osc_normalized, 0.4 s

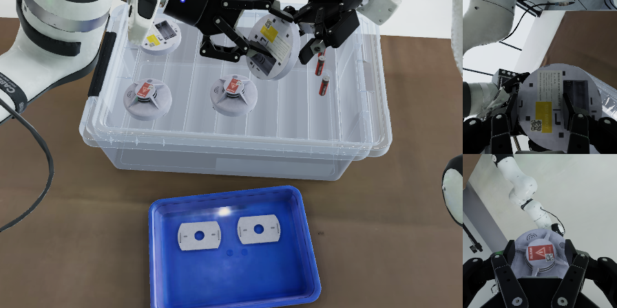R 472 -32 403, -81 57 -12, -55 -68 48, 70. L 470 -16 446, -7 -90 -43, -42 41 -81, 54. Camera 1 13 910, 50 4 -87, 7 -100 -1

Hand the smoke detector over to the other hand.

[-0.011, 0.014, 0.016, 0.000, 0.000, 0.000, -0.59, 0.001, 0.003, 0.000, 0.000, 0.000, 0.000, 0.69]
